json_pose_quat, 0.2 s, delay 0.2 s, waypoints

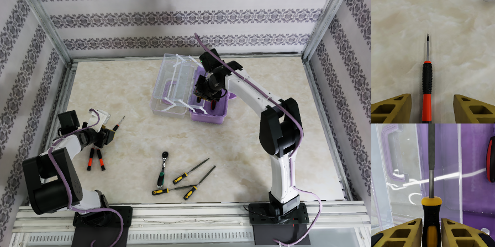R 429 -49 133, 30 33 -89, -25 -88 -41, 16. L 317 322 63, 60 -35 -72, -50 -87 1, 35. Camera -170 2 965, 49 1 -87, -1 -100 -2
{"right": {"position": [0.429, -0.049, 0.133], "rotation": [0.194, -0.961, 0.153, -0.123], "gripper": 0.016}, "left": {"position": [0.317, 0.322, 0.063], "rotation": [0.100, 0.896, -0.237, 0.363], "gripper": 0.035}}

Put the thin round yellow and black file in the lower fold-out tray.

{"right": {"position": [0.450, -0.035, 0.139], "rotation": [0.235, -0.953, 0.130, -0.141], "gripper": 0.000}, "left": {"position": [0.317, 0.321, 0.063], "rotation": [0.099, 0.896, -0.234, 0.364], "gripper": 0.036}}
